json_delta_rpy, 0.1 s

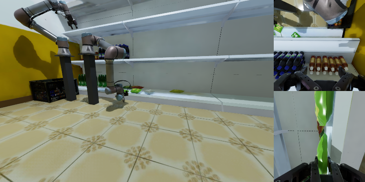R 265 -518 -947, 94 34 1, 1 0 -100, 27. L 262 271 -36, 47 1 -88, 0 100 1, 88. Camera -991 -1208 -608, 91 35 -23, 36 -93 0

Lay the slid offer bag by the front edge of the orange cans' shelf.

{"right": {"position": {"x": 0.5, "y": 0.1, "z": 5.8}, "rotation": {"roll": 0.0, "pitch": -0.5, "yaw": 0.0}}}
